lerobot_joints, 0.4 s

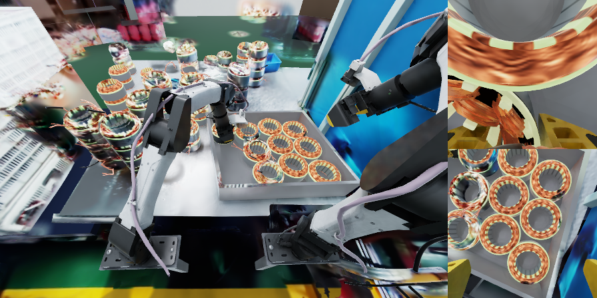R joints -36 87 99 -88 -24 -58, 276 -345 284, 42 21 -88, 42 -91 -1, 94. L joints -28 141 124 -67 13 52, 429 -31 44, -1 -23 -97, -98 -17 5, 27. Camera -75 1 567, 64 -2 -77, -2 -100 1
{"right_j1.pos": -35.9, "right_j2.pos": 87.4, "right_j3.pos": 99.2, "right_j4.pos": -88.0, "right_j5.pos": -24.5, "right_j6.pos": -57.5, "right_grip.pos": 100, "left_j1.pos": -27.7, "left_j2.pos": 141.2, "left_j3.pos": 123.8, "left_j4.pos": -67.0, "left_j5.pos": 12.5, "left_j6.pos": 51.8, "left_grip.pos": 29}

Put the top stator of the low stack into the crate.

{"right_j1.pos": -35.9, "right_j2.pos": 87.4, "right_j3.pos": 99.2, "right_j4.pos": -88.0, "right_j5.pos": -24.5, "right_j6.pos": -57.5, "right_grip.pos": 100, "left_j1.pos": -27.6, "left_j2.pos": 141.8, "left_j3.pos": 125.1, "left_j4.pos": -67.6, "left_j5.pos": 12.0, "left_j6.pos": 51.9, "left_grip.pos": 47}
